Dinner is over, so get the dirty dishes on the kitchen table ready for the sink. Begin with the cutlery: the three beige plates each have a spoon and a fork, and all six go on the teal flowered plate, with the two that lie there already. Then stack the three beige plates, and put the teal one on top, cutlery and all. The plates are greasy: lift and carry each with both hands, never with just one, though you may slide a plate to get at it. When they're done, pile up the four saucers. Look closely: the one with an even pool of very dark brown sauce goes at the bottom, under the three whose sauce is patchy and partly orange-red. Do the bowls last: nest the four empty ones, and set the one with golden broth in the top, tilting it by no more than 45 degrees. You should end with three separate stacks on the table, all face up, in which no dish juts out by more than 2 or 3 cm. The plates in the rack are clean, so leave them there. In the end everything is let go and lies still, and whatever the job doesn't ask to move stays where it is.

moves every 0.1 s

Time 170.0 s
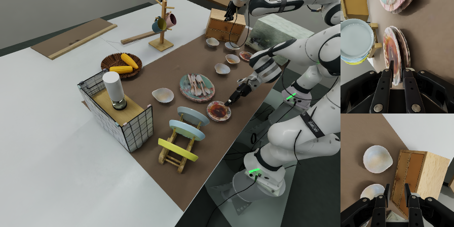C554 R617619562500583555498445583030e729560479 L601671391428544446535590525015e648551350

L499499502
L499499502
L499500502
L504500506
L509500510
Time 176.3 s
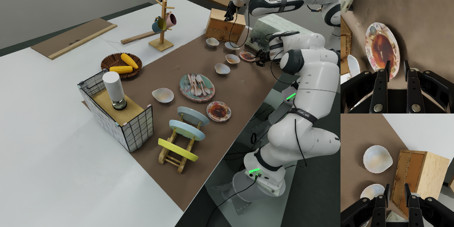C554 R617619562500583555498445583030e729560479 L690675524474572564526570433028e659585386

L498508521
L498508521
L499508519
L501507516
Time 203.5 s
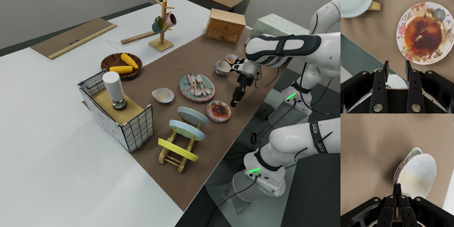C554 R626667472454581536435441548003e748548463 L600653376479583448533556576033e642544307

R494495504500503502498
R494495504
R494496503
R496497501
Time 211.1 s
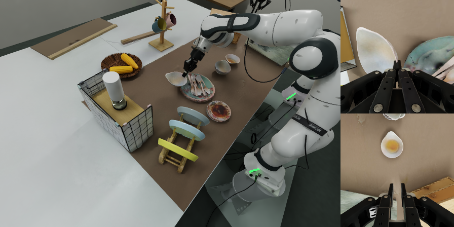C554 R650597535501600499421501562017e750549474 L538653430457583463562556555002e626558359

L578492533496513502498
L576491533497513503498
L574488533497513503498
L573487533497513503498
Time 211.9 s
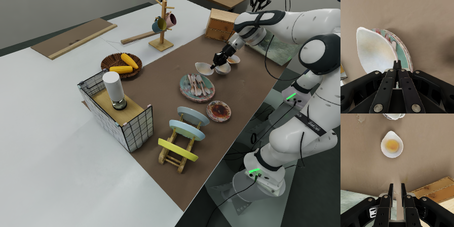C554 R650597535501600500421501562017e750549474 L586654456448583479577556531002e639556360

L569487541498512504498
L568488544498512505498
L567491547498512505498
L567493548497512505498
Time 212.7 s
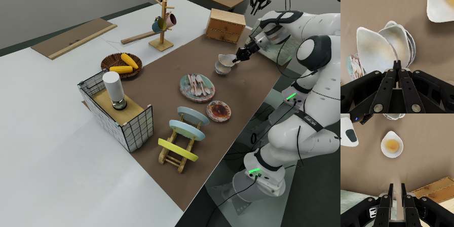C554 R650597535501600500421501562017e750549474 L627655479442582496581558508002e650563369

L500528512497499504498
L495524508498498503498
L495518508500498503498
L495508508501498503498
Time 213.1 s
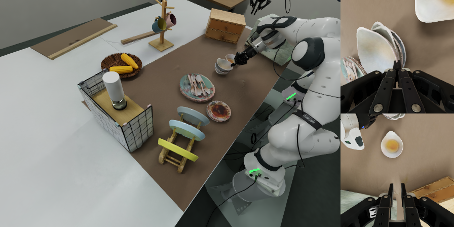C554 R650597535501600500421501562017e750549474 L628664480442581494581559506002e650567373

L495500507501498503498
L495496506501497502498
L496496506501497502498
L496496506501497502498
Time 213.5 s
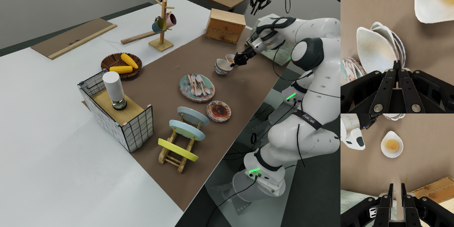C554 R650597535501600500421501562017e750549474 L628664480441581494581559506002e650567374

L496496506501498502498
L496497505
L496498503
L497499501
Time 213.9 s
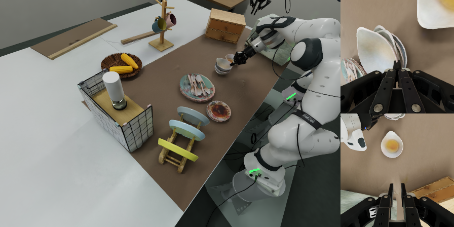C554 R650597535501600500421501562017e750549474 L627663482441580495580559508002e650568374

L498499499
L499499498
L500499498
L501499498
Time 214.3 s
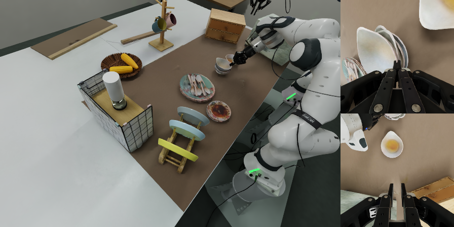C554 R650597535501600500421501562017e750549474 L627663482440580494580560508002e650569375

hold
hold
hold
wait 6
L499499499500500500515
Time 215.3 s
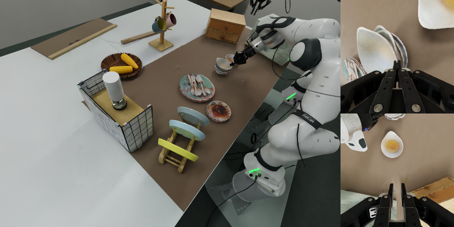C554 R650597535501600500421501562017e750549474 L627663482440580493579560508002e651569375

L499499499500500500515
L499499499500500500515
hold
L506488500
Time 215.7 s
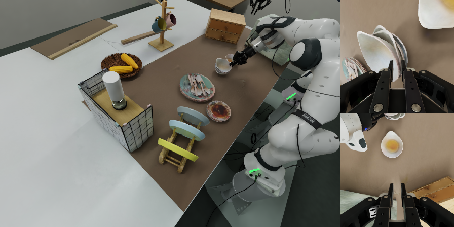C554 R650597535501600500421501562017e750549474 L627663481440580493579560508017e651568375

L513477501
L520467504500502500500
L524462506500504499500
L535476518499516497516
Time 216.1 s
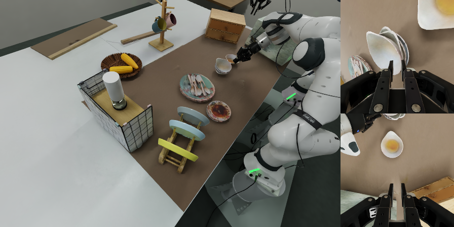C554 R650597535501600500421501562017e750549474 L632654483439579496579561507018e652567373

L543493530499527496516
L550507539498535496516
L553516545499539496500
L554521546498541496500
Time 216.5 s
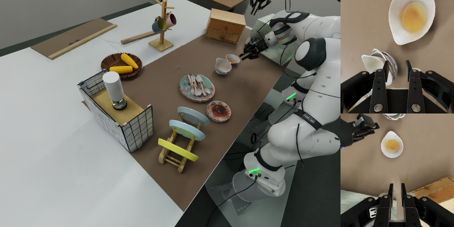C554 R650597535501600500421501562017e750549474 L646653493443581514579559481034e654567373

L553523546498541496500
L537531538498532497500
L521539530498523498500
L508533520499513498500
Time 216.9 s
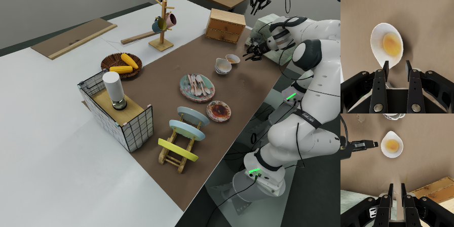C554 R650597535501600500421501562017e750549474 L657658502450582528571558459034e655569375

L503524513499508498500
L501513510499505498500
L502505508500504498500
L503503508500503497500
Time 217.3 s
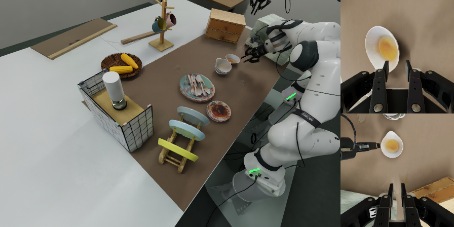C554 R650597535501600500421501562017e750549474 L657664504451582529569557455034e655571377

L503503507500503497500
L502503506500502498500
L501504505
L501504503
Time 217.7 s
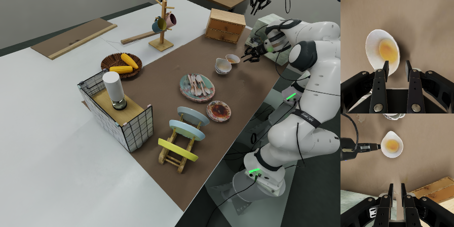C554 R650597535501600500421501562017e750549474 L657664505453583531569556454034e654571377

L502503502
L501502501
hold
hold
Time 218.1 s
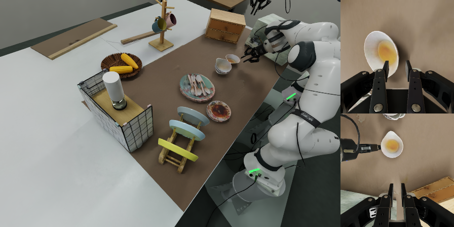C554 R650597535501600500421501562017e750549474 L658665506454583531569556454034e654572378

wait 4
L494510503
L488521507
L486524508
L486524510
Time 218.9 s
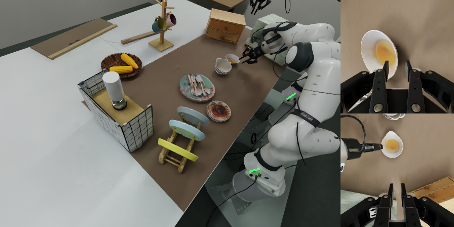C554 R650597535501600500421501562017e750549474 L655669507454583530569555454034e653574379

L490515509
L495506507
L498500505501501501466
L499497504501501501466
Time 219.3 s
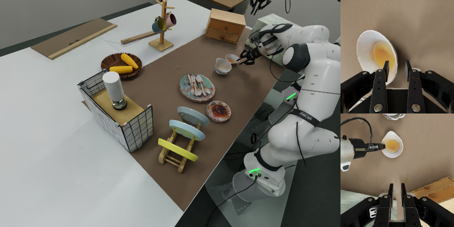C554 R650597535501600500421501562017e750549474 L654672508454584530570555454025e652576381

L499498503501501501468
L499499502501501501484
hold
hold
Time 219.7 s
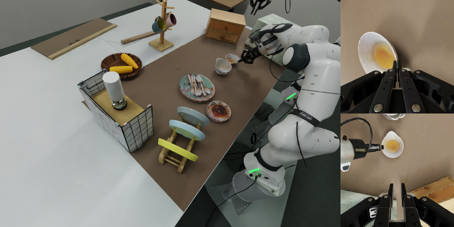C554 R650597535501600500421501562017e750549474 L653672509454583531569555453004e652576381

L500484499
L500468499501500502497
L492445489502498502497
L484426477501495503497
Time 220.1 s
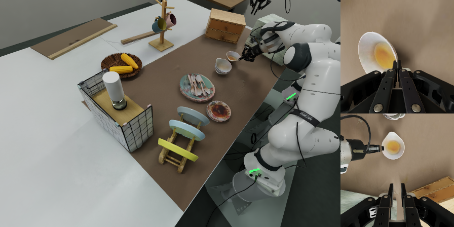C554 R650597535501600500421501562017e750549474 L653665510453582533568557455004e652574379

L467432454500491503497
L454446434499488503497
L444467418498486501497
L440480408498484500497
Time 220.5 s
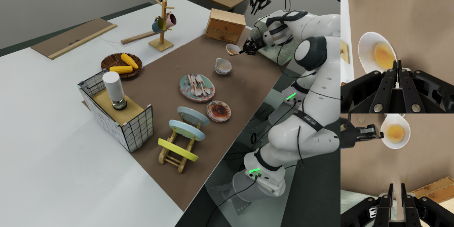C554 R650597535501600500421501562017e750549474 L640648500447579530569561462004e650563368

L445490410498484499497
L452495415499485498497
L472511436499490498497
L488525456500494497497
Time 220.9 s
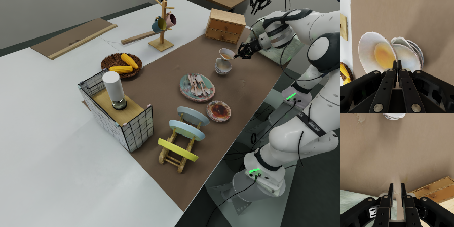C554 R650597535501600500421501562017e750549474 L626647483443579523572562469004e646554357

L500535473500496497497
L503539483501497498497
L502532489
L501525493
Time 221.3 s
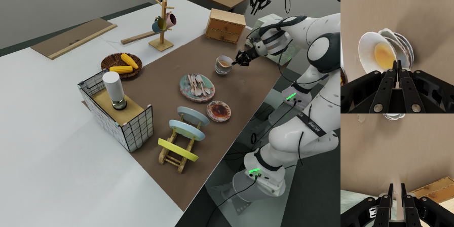C554 R650597535501600500421501562017e750549474 L626658477444580521574560470004e646554357

L500514495
L500506496
L500501497
L500500496
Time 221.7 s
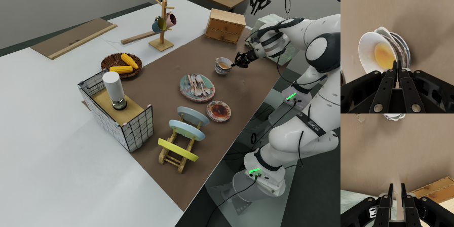C554 R650597535501600500421501562017e750549474 L626661477444580521574560470004e646555358

L500500496
L500499496
L500498496
L500498497
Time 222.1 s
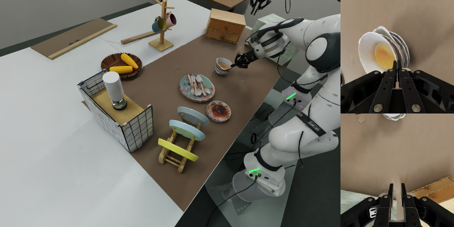C554 R650597535501600500421501562017e750549474 L626661476444580521575560472004e646555358

L500497498
L500498498
L500498499
hold
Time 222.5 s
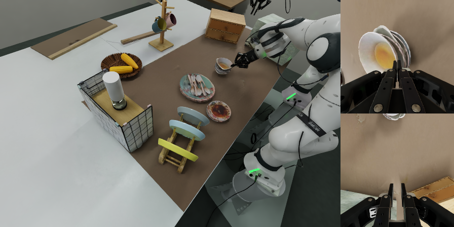C554 R650597535501600500421501562017e750549474 L626660476444580521575560472004e646554357

hold
hold
hold
L500500500499500500514
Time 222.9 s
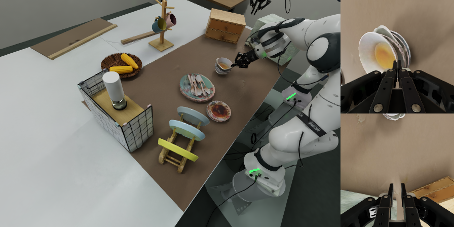C554 R650597535501600500421501562017e750549474 L626660476444580521575560472004e646554357

L500500500499500500513
L500500500499500500513
hold
L505491498
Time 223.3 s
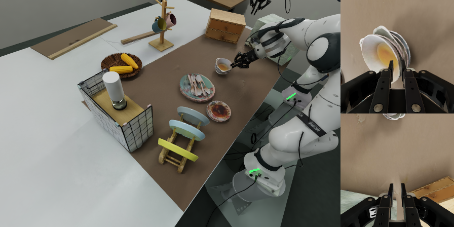C554 R650597535501600500421501562017e750549474 L626660476444580522575560472017e646554357

L511482496
L514471494
L516463492
L512451492
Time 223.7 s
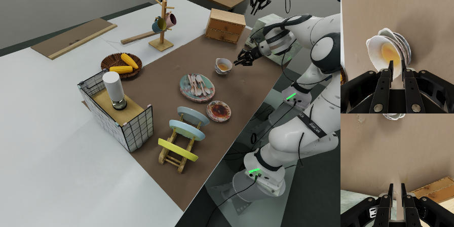C554 R650597535501600500421501562017e750549474 L629654476443579523574561472017e647553354

L507441493
L504444495
L502451496
L503471496
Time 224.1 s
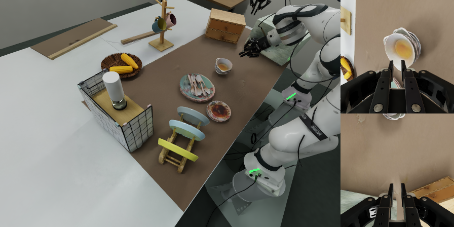C554 R650597535501600500421501562017e750549474 L630637475443578524573562472017e647549347

L503488497497499498500
L504500498497499498500
L503505498497499498500
L503505498497499498500
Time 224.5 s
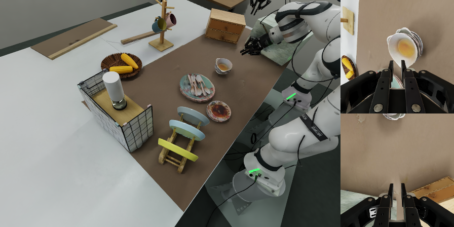C554 R650597535501600500421501562017e750549474 L630633474443578524574562472017e647549345

L503505498497499498500
L503504499497499498500
L502503501
L502502503
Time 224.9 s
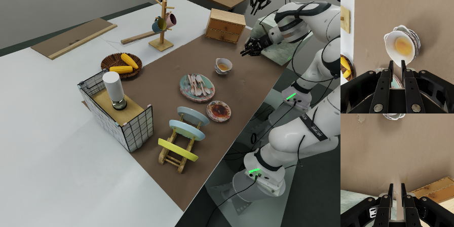C554 R650597535501600500421501562017e750549474 L630634473444580521575560472017e647549346

L501501503
L501500503
hold
hold
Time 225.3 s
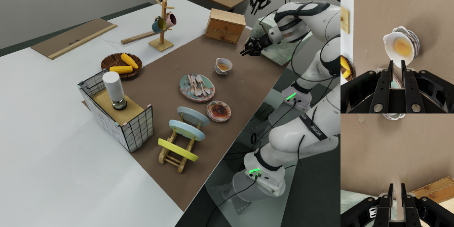C554 R650597535501600500421501562017e750549474 L631634474444580521575560471017e647549347

hold
hold
hold
hold
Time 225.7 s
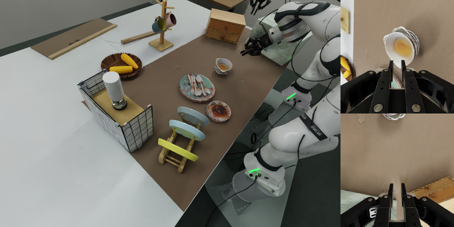C554 R650597535501600500421501562017e750549474 L631634474444580521575560471017e647549347

hold
hold
hold
hold
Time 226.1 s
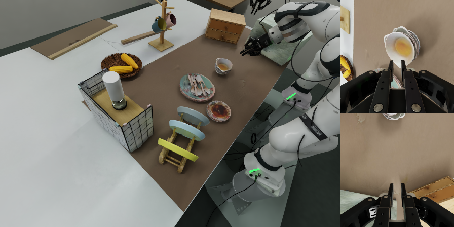C554 R650597535501600500421501562017e750549474 L631634474444580521575560472017e647549347

hold
hold
hold
hold
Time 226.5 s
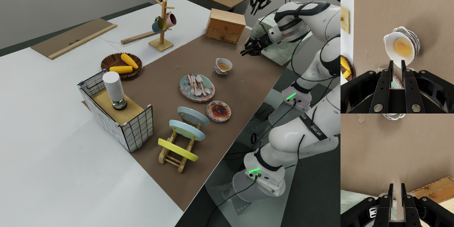C554 R650597535501600500421501562017e750549474 L631634474444580521575560471017e647549347

done
